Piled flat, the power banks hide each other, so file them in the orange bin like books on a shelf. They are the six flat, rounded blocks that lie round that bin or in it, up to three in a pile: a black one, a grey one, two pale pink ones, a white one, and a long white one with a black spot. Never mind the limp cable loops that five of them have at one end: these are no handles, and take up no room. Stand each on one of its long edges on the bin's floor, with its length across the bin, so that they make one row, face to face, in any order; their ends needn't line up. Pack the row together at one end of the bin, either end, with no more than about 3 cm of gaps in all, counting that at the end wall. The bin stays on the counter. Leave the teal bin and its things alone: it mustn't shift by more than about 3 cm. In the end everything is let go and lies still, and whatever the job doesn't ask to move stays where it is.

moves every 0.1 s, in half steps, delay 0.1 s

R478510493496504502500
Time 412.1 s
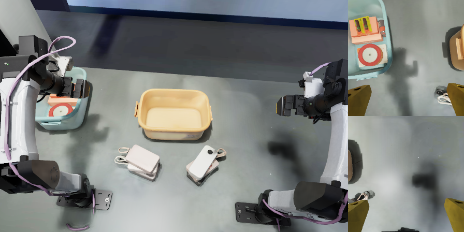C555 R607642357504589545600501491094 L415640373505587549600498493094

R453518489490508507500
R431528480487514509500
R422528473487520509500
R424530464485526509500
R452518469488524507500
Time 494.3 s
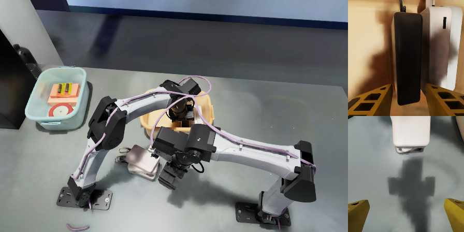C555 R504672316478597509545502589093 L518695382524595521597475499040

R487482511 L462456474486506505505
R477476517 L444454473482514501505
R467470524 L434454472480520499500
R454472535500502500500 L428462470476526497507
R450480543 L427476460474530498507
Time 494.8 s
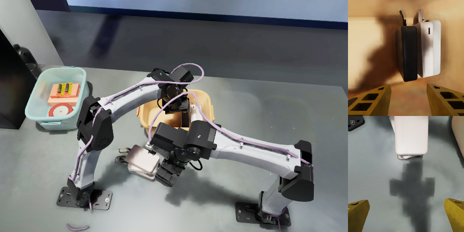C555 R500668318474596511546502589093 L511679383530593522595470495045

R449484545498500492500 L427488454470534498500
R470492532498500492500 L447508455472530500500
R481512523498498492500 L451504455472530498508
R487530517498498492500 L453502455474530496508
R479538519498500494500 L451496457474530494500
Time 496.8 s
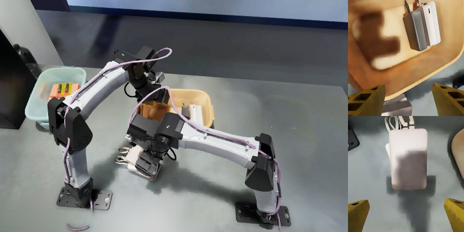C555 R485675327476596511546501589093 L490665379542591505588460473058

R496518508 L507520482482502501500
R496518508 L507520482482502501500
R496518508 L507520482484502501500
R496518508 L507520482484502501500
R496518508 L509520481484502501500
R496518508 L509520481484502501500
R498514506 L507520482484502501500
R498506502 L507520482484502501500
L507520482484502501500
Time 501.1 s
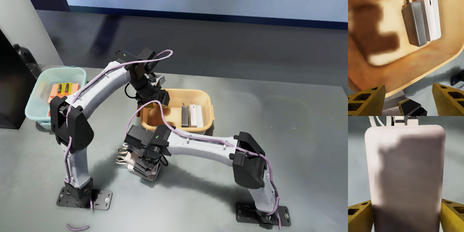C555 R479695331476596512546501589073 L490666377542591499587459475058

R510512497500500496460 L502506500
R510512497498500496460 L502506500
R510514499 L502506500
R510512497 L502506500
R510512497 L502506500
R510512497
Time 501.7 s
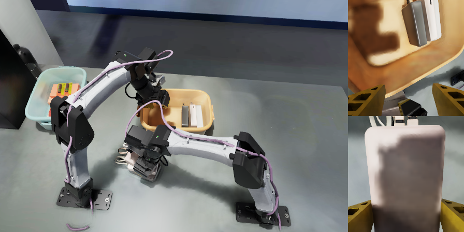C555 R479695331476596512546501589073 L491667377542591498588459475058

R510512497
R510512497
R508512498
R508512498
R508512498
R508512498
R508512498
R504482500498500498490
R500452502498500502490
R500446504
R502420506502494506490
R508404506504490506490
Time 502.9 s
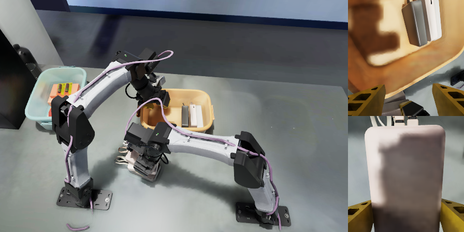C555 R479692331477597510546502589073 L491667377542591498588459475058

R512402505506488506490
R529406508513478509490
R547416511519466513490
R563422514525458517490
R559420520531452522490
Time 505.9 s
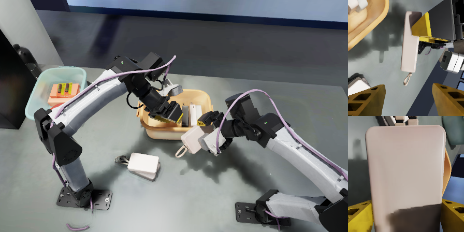C555 R531665347439574530448435555073 L505647347565571473556431453058

R492464498511496511490 L521504479505506490500
R492464498511496511490 L519502485503504490500
R492464498511498511490 L517498489503502490500
R492464498509498512490 L513498489503502490500
R492464498509498512490 L513498487504502492500
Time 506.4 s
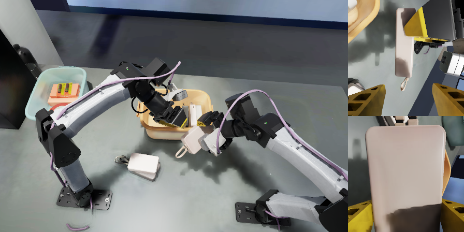C555 R531665347439573529447435554073 L509650344566570471553430451058

R492464498509498512490 L513498485504502492500
R492464498509498512490 L509494487506502492500
R492464498509498512490 L506492492504502492500
R492464498509498512490 L502488494506502492500
R492464498509498512490 L498488494504502494500
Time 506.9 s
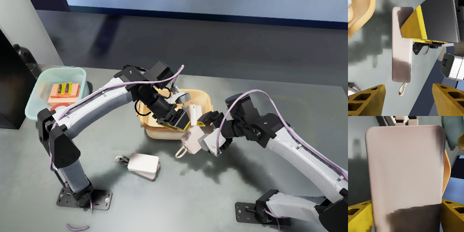C555 R531665347439573529448434554073 L511651343566569470551430451058

R494466498509498510490 L498488494504502494500
R494474500506500508490 L498490494504502494500
R496482502504500506490 L498490494504502494500
R496488502 L498490492504502494500
R496490502 L498490492504502494500
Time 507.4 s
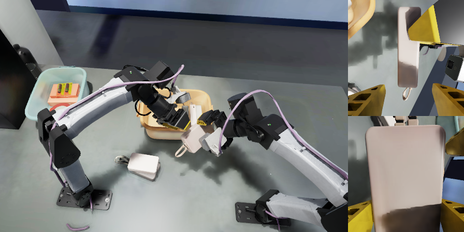C555 R530662347436570531449431552073 L511651343566569471551430451058

R498490502 L498490494504502494500
R498492502 L498490492504502494500
R498492502 L496490492504502494500
R498492502 L496490492504502494500
R498492502 L496490492504502494500
R498492502 L496490492504502494500
R498492502 L498490492504502494500
R500492502 L498488494504502494500
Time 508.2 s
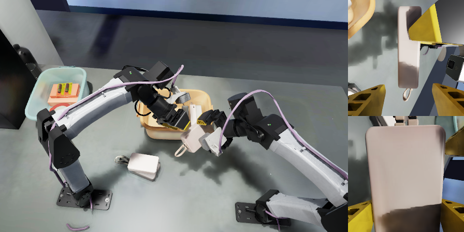C555 R530661347435570531450430551073 L511651343567569471551429451058

R500492500 L500492496
R500494500 L502496498
R500494502
R500496502
R500496502
R500496502
R500496502
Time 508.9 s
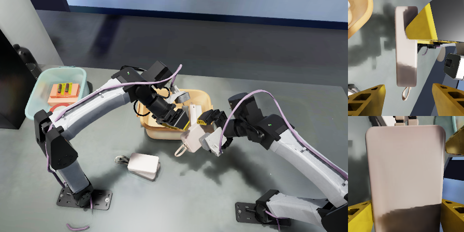C555 R530661347435569531450430551073 L511650342568568471549429450058

R500496502
R500496502
R500496502
R500496502
R498496502
R498496500
R498496500 L506510500
R498496500 L514518499
R498496500 L526530498498502498500
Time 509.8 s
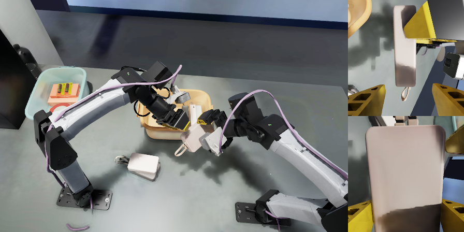C555 R530661347435569531451430552073 L511650342568567471549429449058

R498496500 L536538502498502496500
L536538504
R498496500 L536536504
L528528506
L519522511
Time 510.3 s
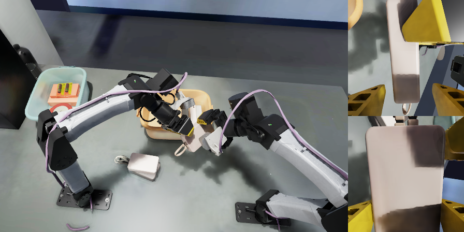C555 R530661347435569532451430551073 L516655340569565469545428447058

L513518511496494502460
L509520512496494504460
L507520510494496504460
L508514506496498502470
L508514506496498502470
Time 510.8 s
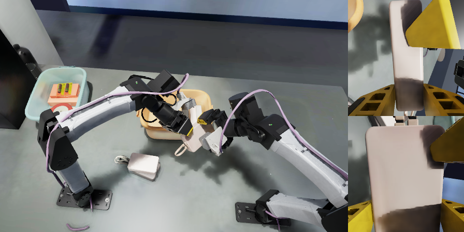C555 R530660347435569532451430552073 L517656340570565471545428447031

L508514506496498502470
L508514506
L508514506
R500500504500500500520 L508512506
R500500502500500500520 L508512506
R498498502500498500518 L506510506
R500506496
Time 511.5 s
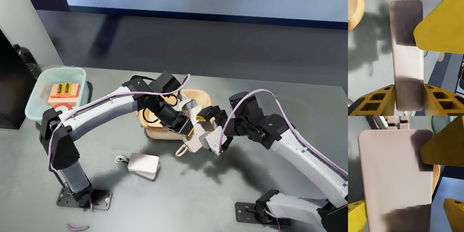C555 R530660348435568533451429551092 L518657341569566470546428449031

R513490489
R527474482
R544456471494498498500 L497496510500494506490
R556444459492500498500 L491494517499490514490
R551448455492498498500 L487494519499488518490
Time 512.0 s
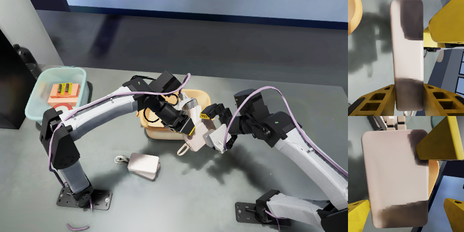C555 R534655348435568534452429552093 L519657341570565470545427449031

R536478458490496495500 L480484535502480526490
R522520463481494489500 L475468550506474530490
R498550460465504488500 L470462562510468533490
R479556455455514489500 L462468568510462535490
R463560454447524489500 L452486569508458540490
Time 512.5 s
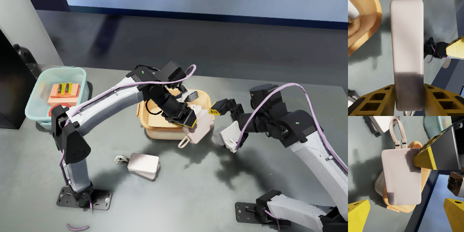C555 R537646343433566534455428552093 L518653348563575479561435454031

R457566458443534485500 L450494569508456542490
R460570466443542483500 L450500569510456541490
R462570468443546483500 L450500569512454539490
R464570470445548481500 L448504571514454537490
R464566472449550481500 L446508573516452535490
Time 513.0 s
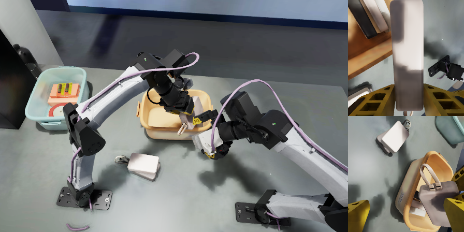C555 R524654336439576522462447576093 L515652361549587497582452467031

R462564472451550481500 L446518575518450533490
R464564470451550479500 L446524575520450531490
R464562472455548479500 L448538575524452529490
R468562472457548479500 L453552577526452527490
R485554477467538480500 L460546567521462521490
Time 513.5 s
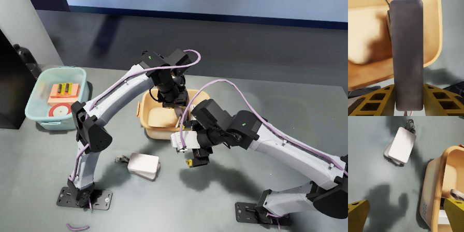C555 R512661330448584514481472594093 L509659372532594514594470487031

R491550479471534480500 L469538554523470511490
R495544480475530479500 L479528547522478503490
R493542480477526479500 L480534537520484503490
R497544480477522479500 L484514535520486499490
R507542484483518479500 L488490535522488495490
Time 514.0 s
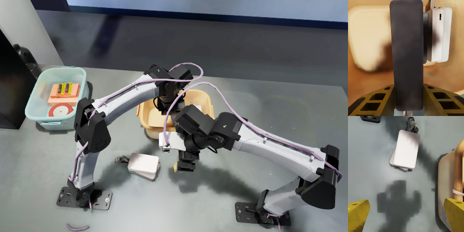C555 R505666327453587510497487599093 L506677377519596519598481498031

R507540484483518479500 L488468531522490495490
R507540482485516479500 L486458527520492495490
R505540482485514479500 L483456521518492497490
R507540484485514479500 L479460517514494499490
R509538483487514479500 L477464515512494501490
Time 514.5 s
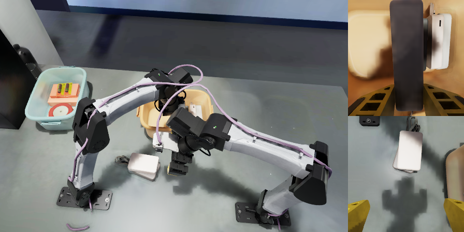C555 R501668326456589507506495600093 L507679379522595523598478499031

R509538483487512479500 L477464515512494501490
R509538483487512479500 L477464513512494501490
R513536487489510479500 L477466513512494501490
R519534489491506481500 L477464515512494501490
R523530489493504482500 L477466515512494501490
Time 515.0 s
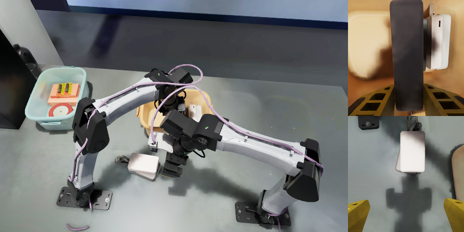C555 R498670325458591505513500599093 L507678379522595523598478499031

R523530489495502482500 L477466513512494501490
R523530489495500482500 L477464515512494501490
R523530491495500482500 L477464513512494501490
R523530491497500482500 L477464515512494501490
R523528491497500482500 L477464513512494501490
R523530491497498482500 L477464513512494501490
R523530491497498482500 L477466513512494501490
R523528491497498482500 L477464513512494501490
R523528491497498482500 L477464513512494501490
R523530491495498482500 L477464513512494501490
R523530491497498482500 L477464515512494501490
R523528491497500482500 L477464515512494501490
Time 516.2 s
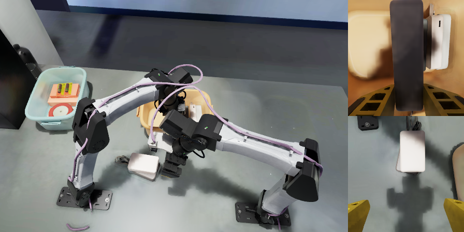C555 R498670324458591505514501599093 L507678379522595523598478499031

R523528491497500482500 L479468511510494501490
R523528491497498482500 L483474509508496502490
R523528491495498482500 L485478509508496502490
R523528491495498482500 L485478509508496502490
R523530491497498482500 L485478509508496502490
R523530491497498482500 L484478507508496502490
R523530491495498482500 L484478507506496502490
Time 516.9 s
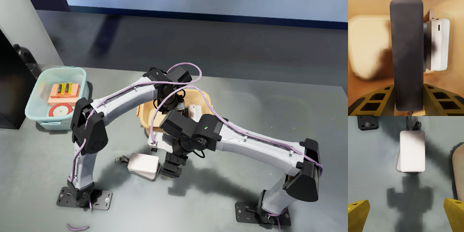C555 R498670324458591505514501599093 L506677380521594526598478499031

R523530491495498482500 L486480507506496502490
R523530491497498482500 L488486507
R523530491495498482500 L488486505
R523530491495498482500 L488488505
R523530491495500482500 L490488505
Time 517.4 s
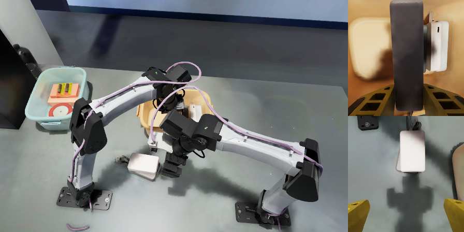C555 R498670324458591505514501599093 L506676380521594527598478500031

R523532485495498482500 L484504505
R523536481497498482500 L480520505500498502490
R522542473495498482500 L478548507
R524548467497500482500 L485562511
R526548470497500482500 L495550510
R527538480497502484500 L505544512506500494490
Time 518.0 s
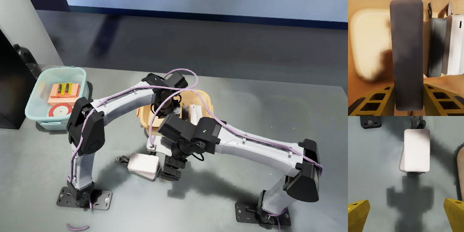C555 R498672321460591504513502599093 L501686379517595524598482502031

R523524491499502488500 L511540515508502492490
R524522495499502488500 L519534513508502494490
R526522494499500488500 L527524512506502494490
R526522494499500488500 L537508514506502494490
R526522494499500488500 L541510510
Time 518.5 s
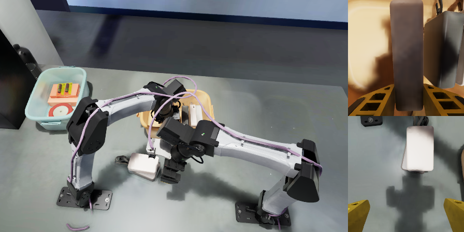C555 R497673320460592504514502599093 L502693380519594526598479502031

R528522494499500488500 L542514505
R528522494499500488500 L546508505
R528522492499500488500 L536506504
R528522492499500488500 L520506505
R528522492499500486500 L508514506
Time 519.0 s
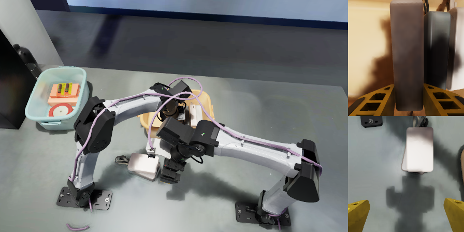C555 R497673320459591504514502599093 L508695381521594527598478501031

R528522492499500486500 L506520506
R530522492499500486500 L502526506
R530522492499500486500 L500534506
R530522492499500486500 L498528504500500502514
R528522492499500486500 L500516502500500502508
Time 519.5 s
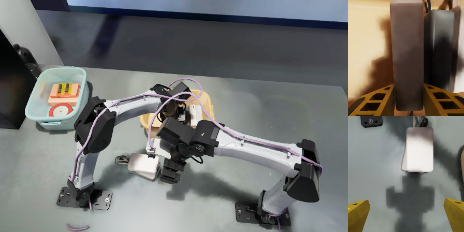C555 R497673320459591504514502599093 L508697381521594527597478501031

R530522492499500486500 L500504500500500502507
R528520492499500488500 L494500498
R526516492497500488500 L492494494
R524512493497500490500 L490486495
R522510495500500492500 L490478493
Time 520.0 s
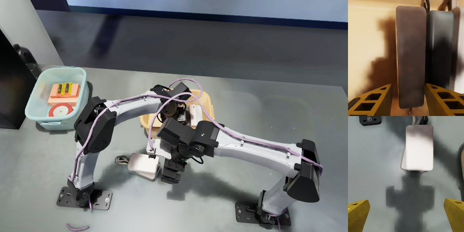C555 R497674321460592504514502599093 L509697381522594528597477501039

R520508495500500492500 L489468491
R518506495500500494500 L489446491
R518506497498500494500 L490428493500502500500
R509506510497500490500 L484410503500506498505
R497504522497500488500 L477404511500510494505
